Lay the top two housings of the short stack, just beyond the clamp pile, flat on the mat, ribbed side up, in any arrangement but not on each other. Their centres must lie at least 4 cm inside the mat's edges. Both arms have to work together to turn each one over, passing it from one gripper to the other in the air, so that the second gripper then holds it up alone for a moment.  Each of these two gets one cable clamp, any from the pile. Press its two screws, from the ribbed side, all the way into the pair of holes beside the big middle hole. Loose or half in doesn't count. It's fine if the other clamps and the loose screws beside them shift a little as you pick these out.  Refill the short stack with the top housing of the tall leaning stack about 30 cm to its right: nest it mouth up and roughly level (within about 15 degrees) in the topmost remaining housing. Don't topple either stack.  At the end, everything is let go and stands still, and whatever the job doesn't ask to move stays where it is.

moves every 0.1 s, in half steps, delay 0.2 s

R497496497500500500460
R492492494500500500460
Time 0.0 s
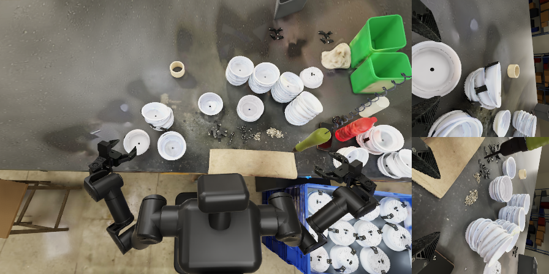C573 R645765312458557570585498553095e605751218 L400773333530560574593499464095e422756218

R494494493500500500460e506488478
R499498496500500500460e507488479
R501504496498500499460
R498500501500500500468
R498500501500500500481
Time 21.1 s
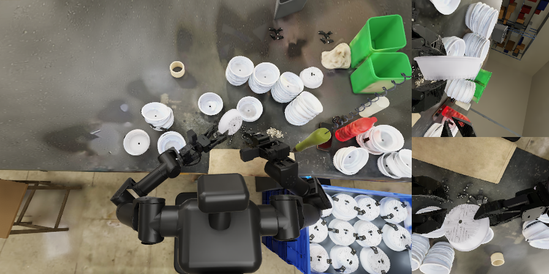C573 R550749331469582549481444581015e618744251 L530760348579509561557450434044e414752251

L493500506415488434490
L495500504415488432490
L497502503452494461490
L493504506489496491490
L495498505
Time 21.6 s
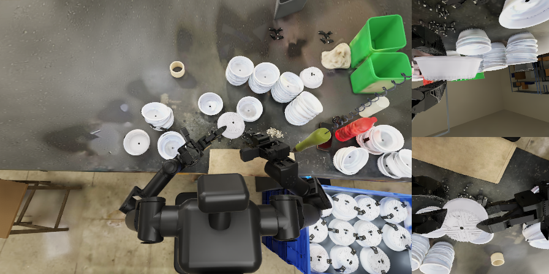C573 R550749331469582549481444581015e618744251 L529760348579509561511401501044e422758243

L497498503
L497496503
L499496502
L499496502
L499498502
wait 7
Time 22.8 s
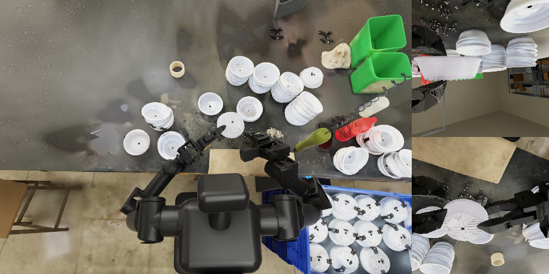C573 R550749331469582549481444581015e618744251 L529760349578509562510401501044e423759243

L522516482497508503490e502500506
L581560432491528507490e512504520
L636604367487550512490e523508531
L650628322484560517490e529508538
L621618321486556518490e527506536
L571580373492540515490e520504526
L525534447496516507490e508500512
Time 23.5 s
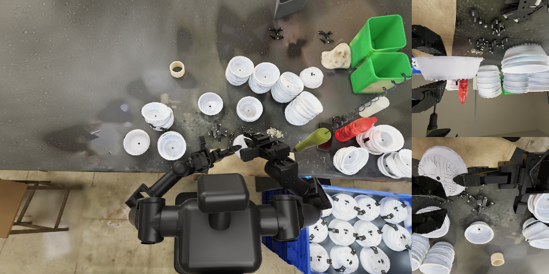C573 R550749331469582549481444581015e618744251 L557784316594523525522403505044e427760248

L505506495
hold
hold
hold
L498502501500500500514
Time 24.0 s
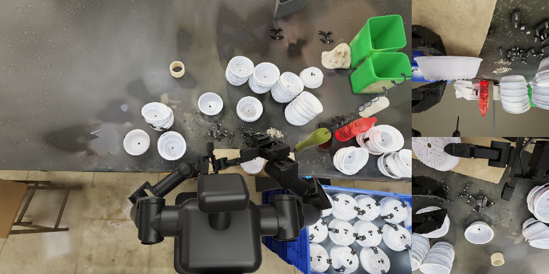C573 R550749331469582549481444581015e618744251 L560788309595526518525403505044e429760251

L498502501500500500514
L498502501500500500513
L498502501500502500506
hold
hold
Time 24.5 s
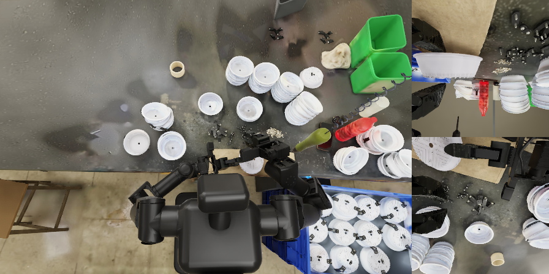C573 R550749331469582549481444581015e618744251 L560788309595526518525403505057e429760251

hold
hold
L495508497498500515500
L491514496494500533500
L482504497495500535500
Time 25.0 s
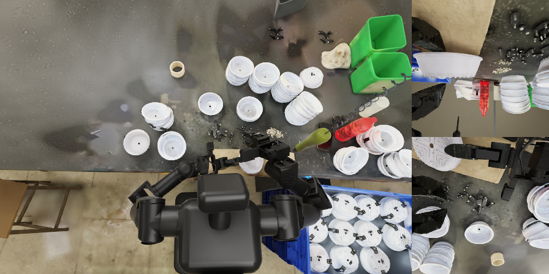C573 R550749331469582549481444581015e618744251 L560789309594529518528404506057e429760252

L476500496494500533500
L463496494498500521500
L455490494500500508500
L453474494501498502514
L461450494500500500514
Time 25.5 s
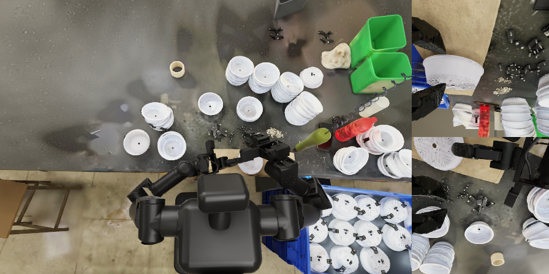C573 R550749331469582549481444581015e618744251 L552791308583553515552415510057e425758253

L457432503501500496511
L448426514504498493505
L449450510504498493500
L461472500504500493500
L468488498500500494500
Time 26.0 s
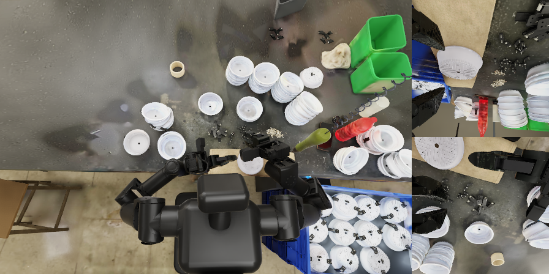C573 R550749331469582549481444581015e618744251 L541778308585550516549413510071e416754251

L475490499501500496500
L479494500501500498500
L485494498501500496500
L487494497
L489496497
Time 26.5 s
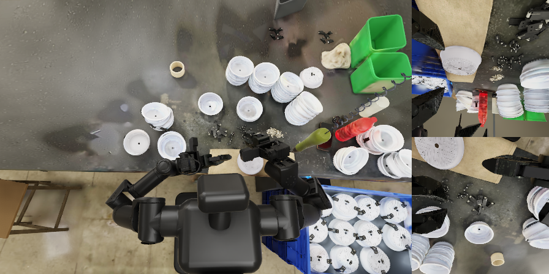C573 R550749331469582549481444581015e618744251 L535774308588545517544411508072e409750249

L491494498501500498500
L491494498
L489498499
L493496498499500498500
L496498499
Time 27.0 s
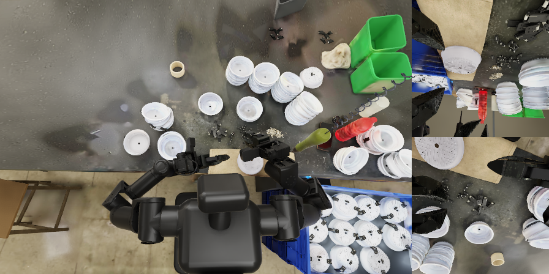C573 R550749331469582549481444581015e618744251 L532773308589543517542410508072e406748247

hold
hold
hold
R504504507498502501500e497502505
R514514529498508499500e489508511
R527528559497514497500e479514520
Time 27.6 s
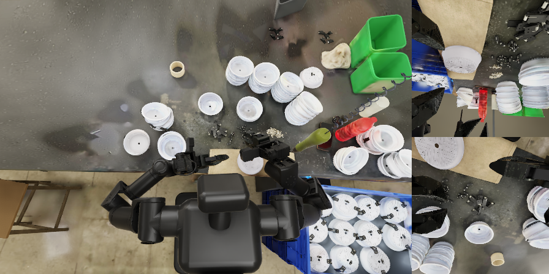C573 R550750331469582549481445581015e617744252 L531772308589542517542409508072e406747247

R534544578496518495500e468520527
R541556590494522493500e461522533
R544568592492524492500e455522539
R541572588491522490500e452520542
R534574578489518489500e452516542
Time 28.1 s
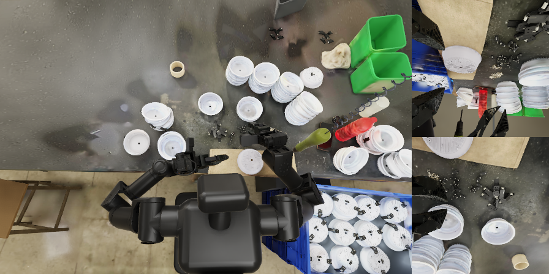C573 R559760348481585550491448585015e612748257 L531772308589542517542409508072e406747247

R527570567489516489500e453512542
R519560553489512491500e458508536
R510548537492508492500e468506527
R504528522495504495500e480502518
R498512509e490500509
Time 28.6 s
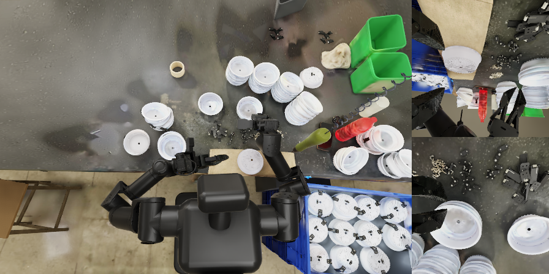C573 R568778366499590543499457590015e601751266 L531772308589542517542409508072e406747247

hold
hold
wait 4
R500514506e496502501
R499540519e491504498
R499550519e489506499
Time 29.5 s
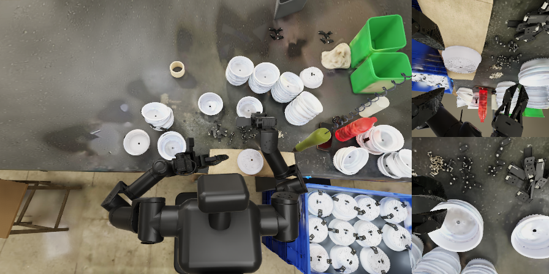C573 R568780368499591542499458591015e599751268 L531772308589542517542409508072e406747247

R498532507e493504498
R498510499
R497502497
R497502497
R497502497
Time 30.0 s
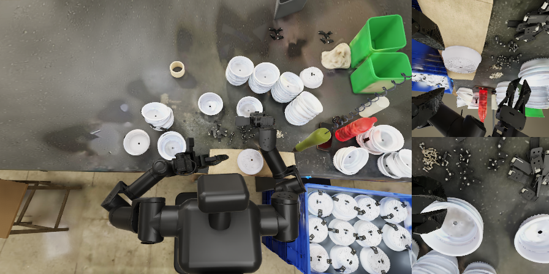C573 R568786370499591542499458591015e598752268 L531772308589542517542409508072e406747247

R497502497
R497502497
hold
R499502498502500499484
R500502500502500499484
R500502500500500500491
R500500500498500501494
R500500500500500500494
R500502500500500500494
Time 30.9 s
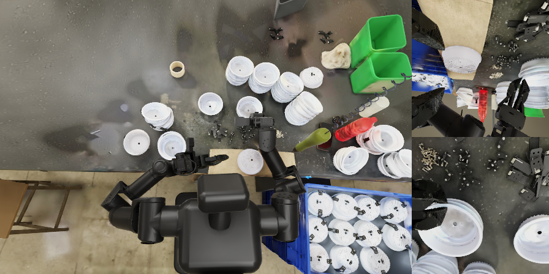C573 R568786370499591542499458591006e598752267 L531772308589542517542409508072e406747247

hold
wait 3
R500482500504500499494e504500499
R500444500515500500494e511498493
R501430502518500499494e512498490
R505458503510500499494e507498496
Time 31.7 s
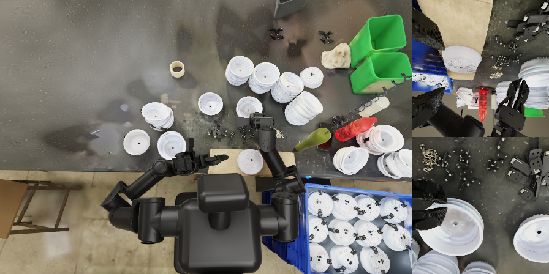C573 R568784370499590544499456590006e598752267 L531772308589542517542409508072e406747247

R504486501
R505494503
R505494503
R505494503
R505494503
R503494503
R503494503
R503494503
R503494503
R503494503
R502496501
R501496502
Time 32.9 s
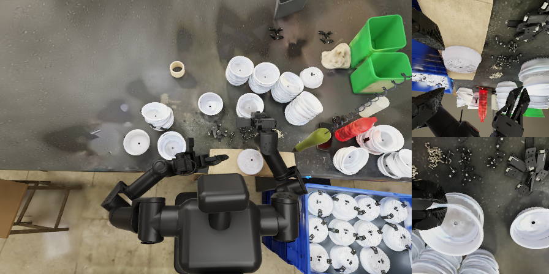C573 R568777370499587549499451587006e599752266 L531772308589542517542409508072e406747247

hold
R495494495502498501494e503500495
R477482477504492505494e514500484
R455468450505486509494e526498472
R436458426505478511494e536494463
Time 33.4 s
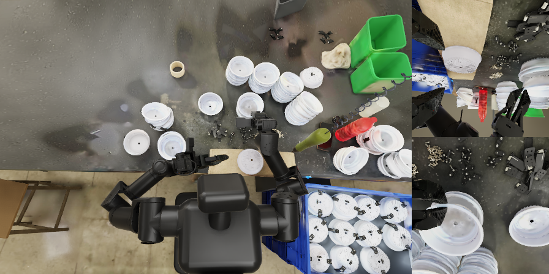C573 R567776369498586551498449586006e600752265 L531772308589542517542409508072e406747247

R420456404506472513494e542490457
R420456391504472513494e542488455
R426462390499472513494e537486461
R440472402498476509494e531488469
R464484435499484504494e519492478
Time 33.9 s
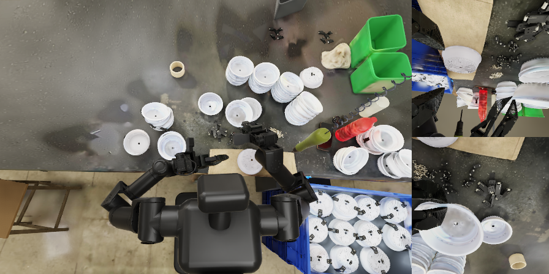C573 R547762346474582551485444582006e609750256 L531772308589542517542409508072e406747247

R483498469499492502494e508496490
R498504492
hold
hold
hold
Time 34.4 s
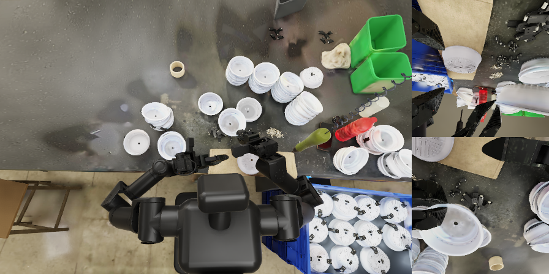C573 R543760338469582549481444581006e612748253 L531772308589542517542409508072e406748246

hold
L501496518503494497500e503504497
L499486563511480489500e511512487
L487470611521464478500e520520474
L467460636530454473500e525524462
L449456630534452474500e526522458
L443460601530460479500e523518463
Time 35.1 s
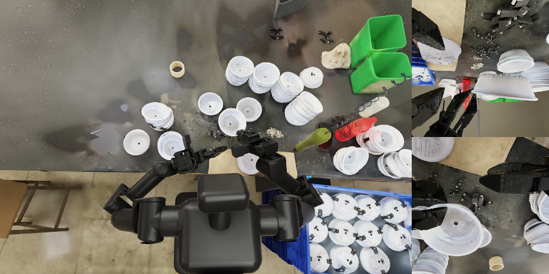C573 R543761338469582549481444581006e612748253 L529767324588529538530405503072e408750244

L456474560520474488500e516512475
L480490524507490496500e507506488
L497498503
hold
hold
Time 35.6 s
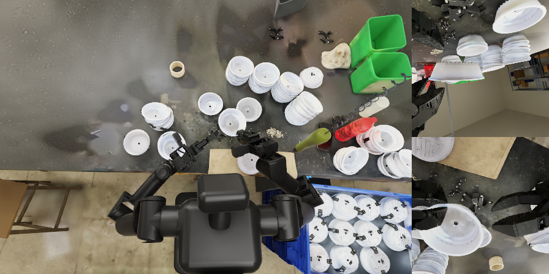C573 R543761338469582549481444581006e612748253 L520760342578509561519402491072e413753237

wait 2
L517502516e520512513
L552508544e553530541
L565506548e560532554
L540498526e532516533
L511496509
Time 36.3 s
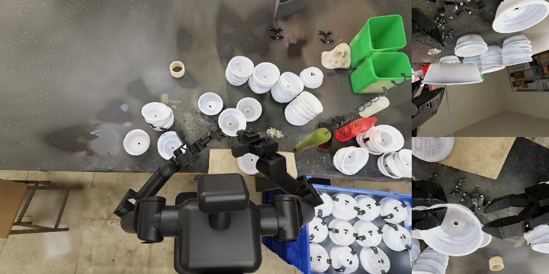C573 R543761338469582549481444581006e612748253 L526762347578510562519402491072e417756241

L499500504
hold
hold
L501500502500500500460
L500500500500500500460
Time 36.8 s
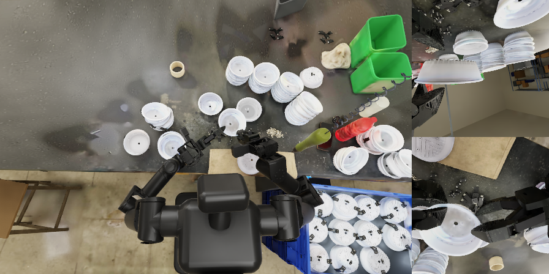C573 R543761338469582549481444581006e612748253 L529761349578509561519402491072e421758244

L500500500500500500460
L498502501500500500460
L498502501500500500460
L500502500500500500460
L500502500500500500460
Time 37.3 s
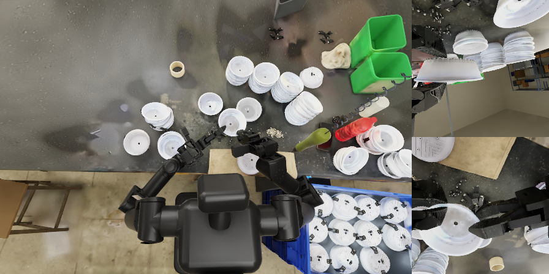C573 R543761338469582549481444581006e612748253 L529761349578509561519402491044e421758245

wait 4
R498498499500500500514
R498498499500500500510
R498500501500500500508
R499504498 L500496500
R499504498 L500496500
R499506498 L500496500
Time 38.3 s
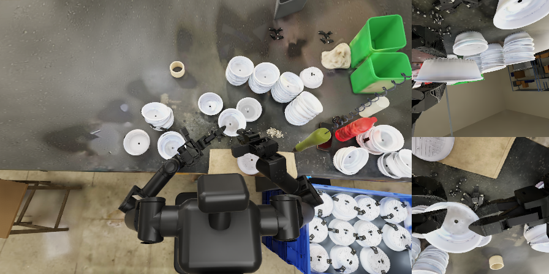C573 R543760338469581549481444580015e612748253 L529762349578509561519402491044e421758245

R499506498 L500496500
R499506498 L500496500
R499506498
R499506498
R499506498
R500504500
hold
R518478489e512490499
R546434463e535474492
R552420457e541468491
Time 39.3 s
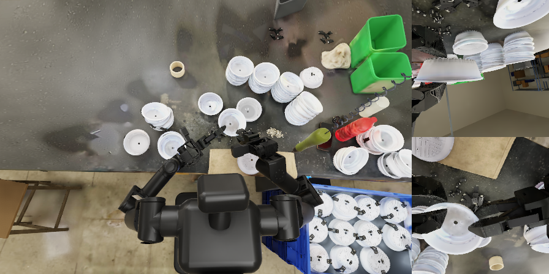C573 R543760337469582548481445581015e613748253 L529762349578509561519402491044e421758245

R530454479e524480496
R509488495
hold
hold
hold
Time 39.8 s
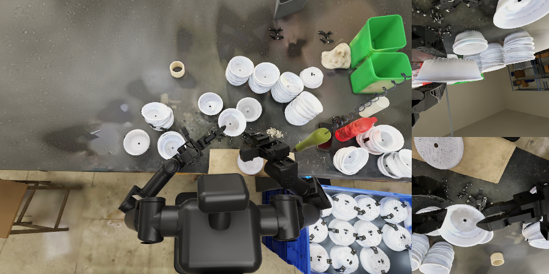C573 R550749331469582549481444581015e618744251 L529761349578509561519402491044e420757245

L500500500537504529490
L500500500574508558490
L503498497585510568490
L503498497585510568490
L503498497585512566490
L503498497585512566490
L503498497585510566490
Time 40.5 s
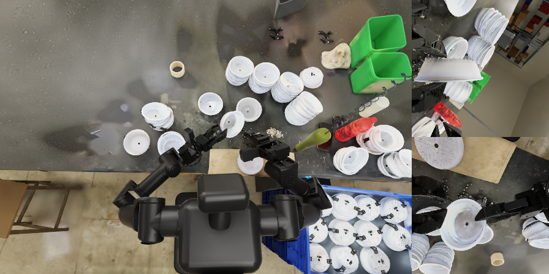C573 R550749331469582549481444581015e618744251 L528762349578509562560461430044e414752251

L505496496585512566490
L503498497585512568490
L503496497587510567490
L503498497586510565490
L503500497585512566490
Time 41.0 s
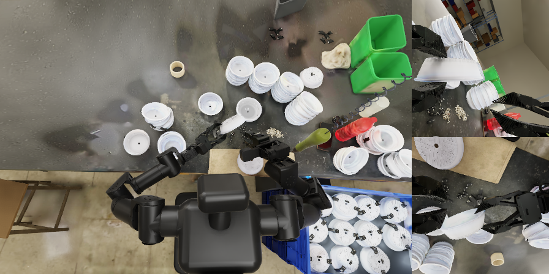C573 R550749331469582549481444581015e618744251 L528762349578509562546559434044e407745259

L502500499585510568490
L503498497585510568490
L505498495585512566490
L503500497585512568490
L499506502548506539490
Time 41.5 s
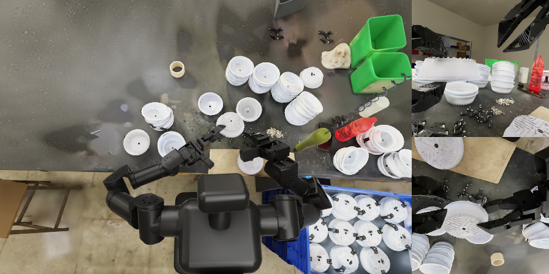C573 R550749331469582549481444581015e618744251 L529762349578509562494600494044e405739266

L499504502510502508490
hold
hold
hold
L489522461494504500490e485494481
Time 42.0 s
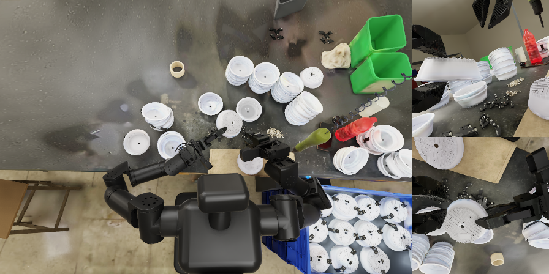C573 R550749331469582549481444581015e618744251 L528762350578509561472593523044e403736267

L467566380478510502490e449474443
L451590314461516502490e430454418
L459570335463512500490e443456429
L482526420483506498490e474478468
L499504480
hold
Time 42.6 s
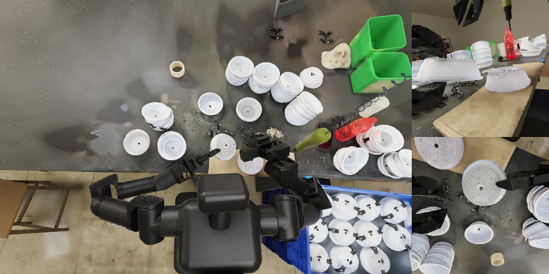C573 R550749331469582549481444581015e618744251 L520775321583521551472596505044e393730256

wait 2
L499528473489504499490e498500494
L492578427469510492490e495500483
L487592414464510491490e494500479
L487554452481504499490e496500487
L494514487
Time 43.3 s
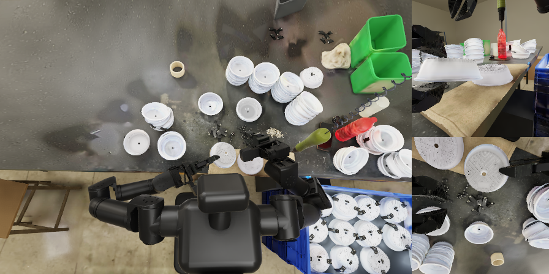C573 R550749331469582549481444581015e618744251 L520784311587524544477597493044e392729254

hold
hold
hold
L500500500500500500515
L500500500500500500515
L500500500500500500513
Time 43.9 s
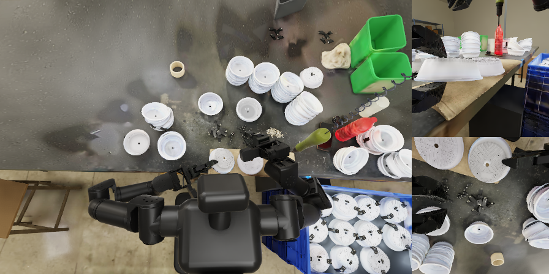C573 R550749331469582549481444581015e618744251 L518788307587526542477597489044e391729252

L499500498500500500506
hold
hold
hold
hold
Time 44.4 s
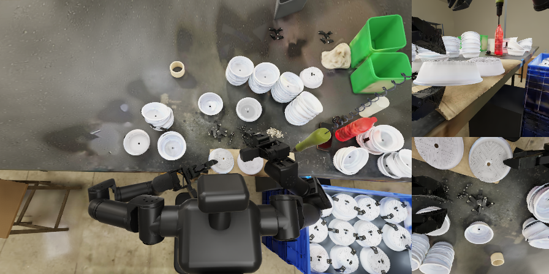C573 R550749331469582549481444581015e618744251 L518788307587526542477597489058e391729252

L497508497494500514500
L493514496485500529500
L484506494484500531500
L475502492486500531500
L463498487493500519500
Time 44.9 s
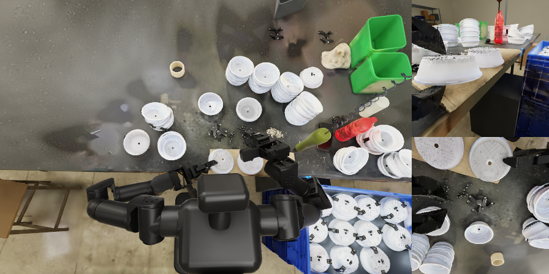C573 R550749331469582549481444581015e618744251 L517791306582541539463591482058e390726252

L458492483498500507500
L457476481499500502460
L467452480498500501460
L480422510500500500468
L492404538500500500486
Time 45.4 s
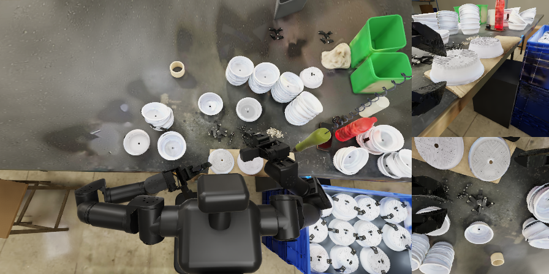C573 R550749331469582549481444581015e618744251 L507788302577553537453585477040e385717250

L497434536
L500476516
hold
hold
hold
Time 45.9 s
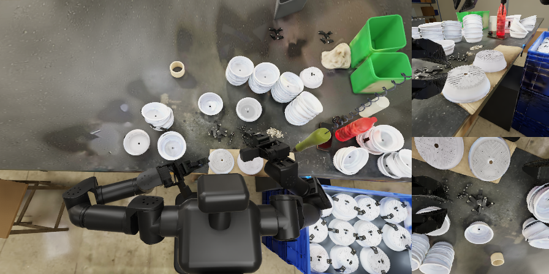C573 R550749331469582549481444581015e618744250 L506774306577552537453585477017e382708249

R502502501e497502497
R509506504503502497500e491512482
R520514505507504496500e483522459
R534526501509506493500e474530435
R553538496507512488500e466532414
R572554484503516482500e457530398
R590568471500516477500e452520378
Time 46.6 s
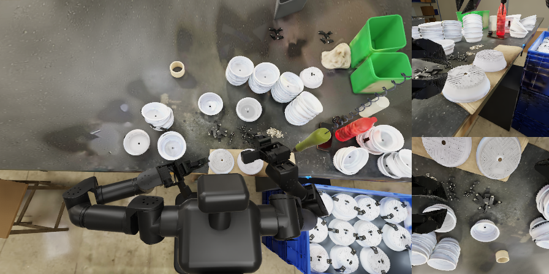C573 R557753332477579556480440577015e613748238 L506775306577553537453585477017e382708249

R610584449493518469500e448506363
R625594426487518462500e444490358
R630600400478516458500e444472358
R634598378471514456500e444456366
R627586365466512458500e446446380
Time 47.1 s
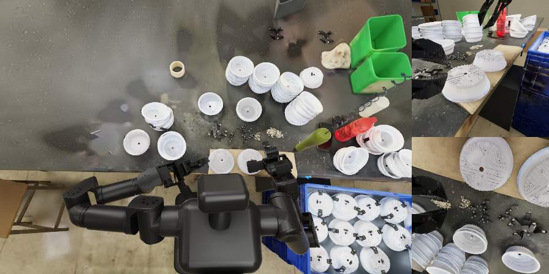C573 R585771320511583554471450582015e601748209 L506775306577553537453585477017e382708249

R615572358465510462500e451442397
R595554370466506468500e458442416
R570538392471504477500e469452440
R542522433482502486500e480470464
R519510470492500494500e489486484
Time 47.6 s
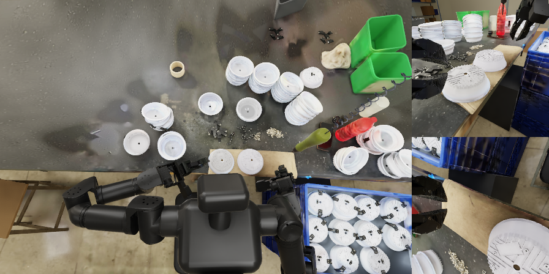C573 R611786289541586530465484592015e591738186 L506775306577553537453585477017e382708249

R506504492
hold
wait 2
R506508500e503502503
R523522508494496502500e523506515
R549536520490492503500e548512532
